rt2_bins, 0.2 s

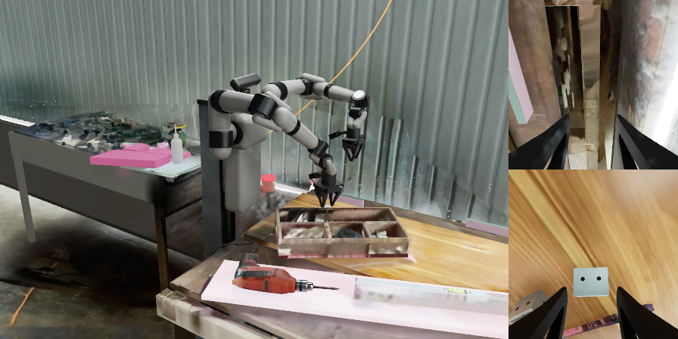R 402 16 49, 0 1 -100, 55 84 1, 41. L 399 303 158, 5 0 -100, 8 100 1, 39. Base. Camera 1028 -1626 827, -47 81 -34, 86 50 0

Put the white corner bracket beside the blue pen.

0 127 129 128 128 128 128 136 128 128 128 128 128 128 141 128 128 128
